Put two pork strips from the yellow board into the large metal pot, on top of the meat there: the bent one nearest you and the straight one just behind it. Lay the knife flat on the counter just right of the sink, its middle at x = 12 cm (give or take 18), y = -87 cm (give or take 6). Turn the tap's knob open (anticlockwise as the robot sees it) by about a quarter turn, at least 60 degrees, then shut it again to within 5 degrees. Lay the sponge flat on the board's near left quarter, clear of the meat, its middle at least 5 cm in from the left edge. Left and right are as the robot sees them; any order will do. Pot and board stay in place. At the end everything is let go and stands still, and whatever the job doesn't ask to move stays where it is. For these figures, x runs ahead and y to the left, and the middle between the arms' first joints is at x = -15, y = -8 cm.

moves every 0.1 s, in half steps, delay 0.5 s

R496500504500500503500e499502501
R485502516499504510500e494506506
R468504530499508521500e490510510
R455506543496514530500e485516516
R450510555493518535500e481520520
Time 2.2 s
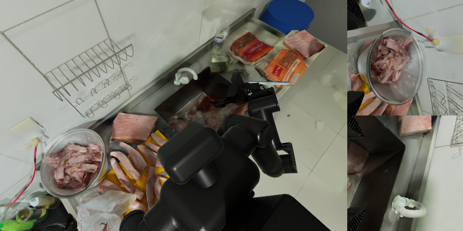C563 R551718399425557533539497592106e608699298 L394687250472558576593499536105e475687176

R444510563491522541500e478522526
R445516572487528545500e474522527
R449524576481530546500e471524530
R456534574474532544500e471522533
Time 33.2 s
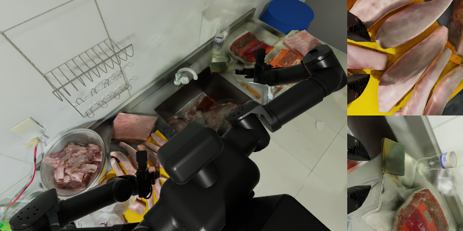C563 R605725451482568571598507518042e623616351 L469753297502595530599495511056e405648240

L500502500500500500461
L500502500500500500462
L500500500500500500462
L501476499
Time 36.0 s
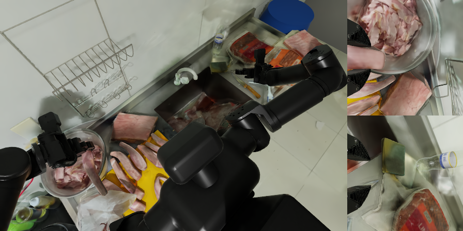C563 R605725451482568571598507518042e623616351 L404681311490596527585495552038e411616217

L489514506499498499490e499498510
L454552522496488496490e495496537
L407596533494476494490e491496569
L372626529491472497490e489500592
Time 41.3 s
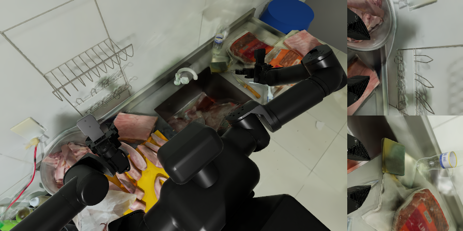C563 R605725451482568571598507518042e623616351 L426669325451564559577501564063e415609215

L506514497496502499500e496506504
L513530496493504496500e490516507
L515542496493506493500e486524509
L521556493491508492500e483534509
L528568488490508490500e480542512
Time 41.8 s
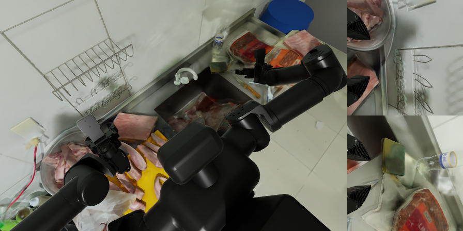C563 R605725451482568571598507518042e623616351 L426669325450564559577501564063e414610216

L537580482487510487500e479548513
L542588477484512488500e480556512
L548592471486512486500e482562510
L552594464484510485500e485566504
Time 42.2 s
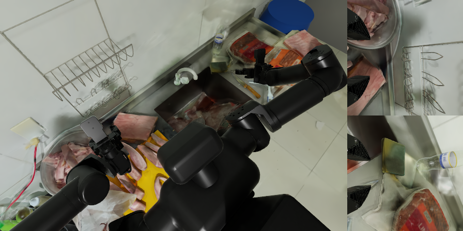C563 R605725451482568571598507518042e623616351 L429677323455569557579501561063e412614217

L557596458483510483500e489570500
L560594452483512483500e493572496
L564594445484510482500e498572487
L567588440484510482500e503570483
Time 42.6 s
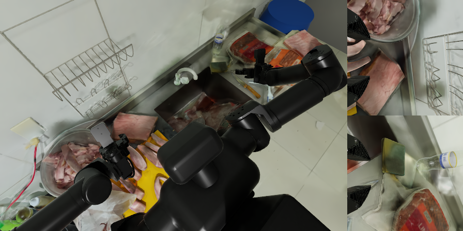C563 R605725451482568571598507518042e623616351 L436694319465577553584500555063e409625219

L570584434483510483500e507568479
L568576432483508483500e511564477
L567572428483506483500e514558471
L565562427484506485500e518550467
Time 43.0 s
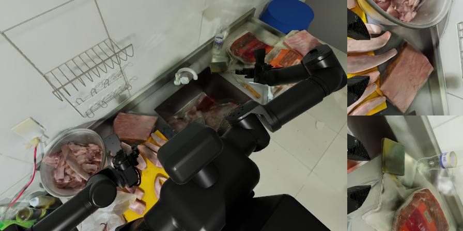C563 R605725451482568571598507518042e623616351 L447712310477585547587496549063e407638218

L564556425486506486500e519544466
L561548428487506487500e521538467
L557540433487506487500e519532469
L553532437489506489500e518526473
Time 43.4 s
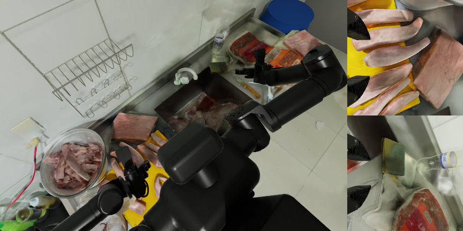C563 R605725451482568571598507518042e623616351 L460728297490592538589492544063e409651213

L546526444489504492500e518520476
L540520450489504492500e514518480
L531514463493502493500e512512481
L521510473496502496500e510506484
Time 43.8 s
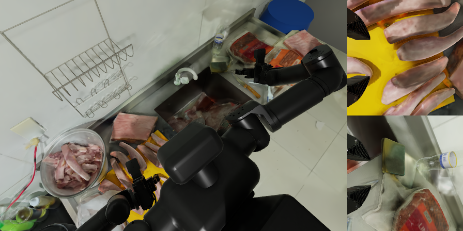C563 R605725451482568571598507518042e623616351 L472738283499596529590489541063e412659207

L514506483e506504491
L506502494e503502497
hold
hold
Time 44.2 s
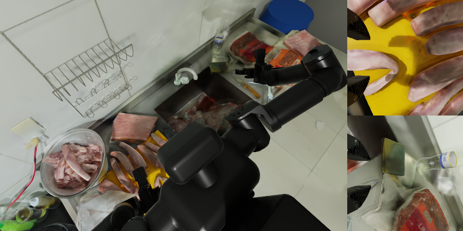C563 R605725451482568571598507518042e623616351 L479742273504597522591487540063e415662203

hold
hold
L501510504
L503522506
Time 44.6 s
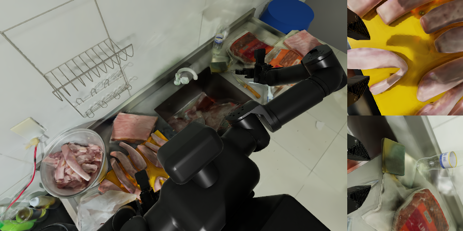C563 R605725451482568571598507518042e623616351 L481743271506598521591486539063e416663202

L501530504
L503530503
L501530504
L503532506
L501532504
L501520501
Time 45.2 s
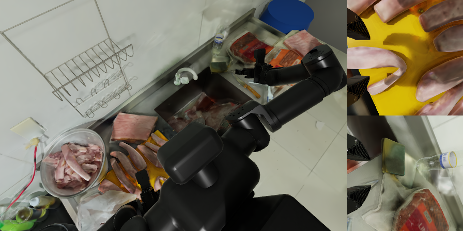C563 R605725451482568571598507518042e623616351 L481746272506597522591486539063e416665203

L501518501
L501524504
L501518501499498499460
L501508499499498499460
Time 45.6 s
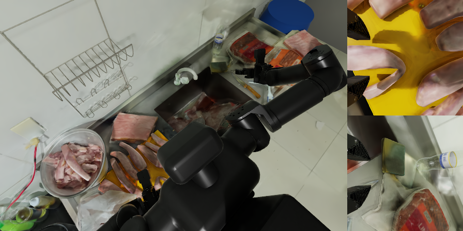C563 R605725451482568571598507518042e623616351 L482752274506597522591486539063e416668205

L501502499500500500460
L499502499499500501460
L499502499499500501460
L500502500500500500460
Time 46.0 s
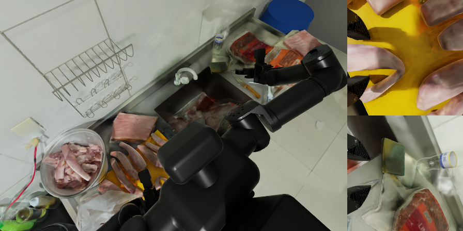C563 R605725451482568571598507518042e623616351 L482755274506597522591486539056e416670207

L500476500
L500450500
L487416510
L473398516504500501490
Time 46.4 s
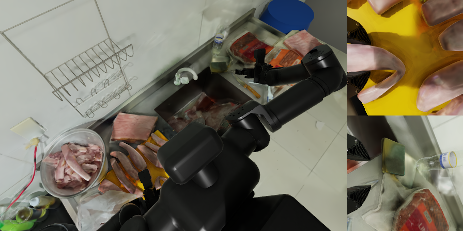C563 R605725451482568571598507518042e623616351 L482755274506598521591486539043e416669207

L441406532509498506490
L419420541511498505490
L400428545513496510490
L396428547513496510490
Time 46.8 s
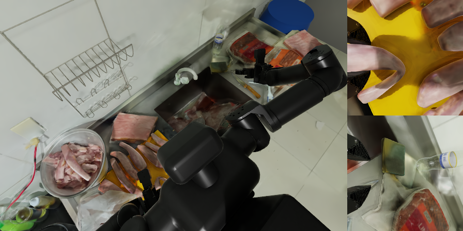C563 R605725451482568571598507518042e623616351 L482747273507598519591486540043e416665205

L397430545511498508490
L395428545511496508490
L397428545511496508490
L397428545511496508490
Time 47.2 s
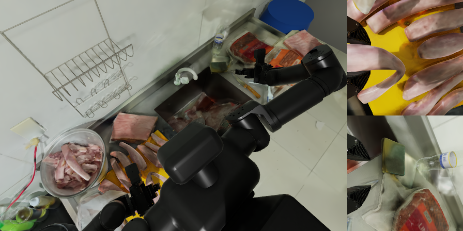C563 R605725451482568571598507518042e623616351 L469730278505597524590486540043e415653199

L400428543511496508490
L400428540510496507490
L402428541510496507490
L402428544510496507490
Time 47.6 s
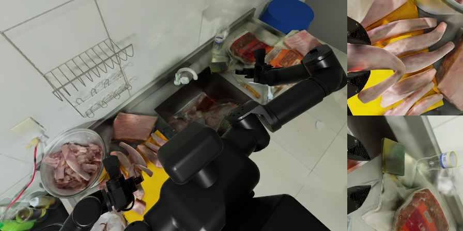C563 R605725451482568571598507518042e623616351 L450717286502595530590486541043e417644194

L404428541509496506490
L403428540509496506490
L403428540511496505490
L406428540511496505490
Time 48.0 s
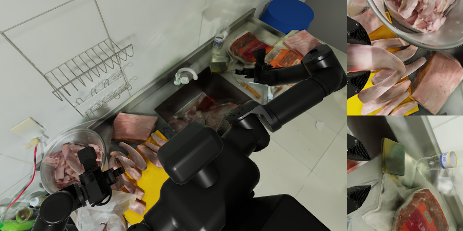C563 R605725451482568571598507518042e623616351 L431704293497593535590487541043e417641195

L442454525507498504490
L480480512
L500496503
L500496503
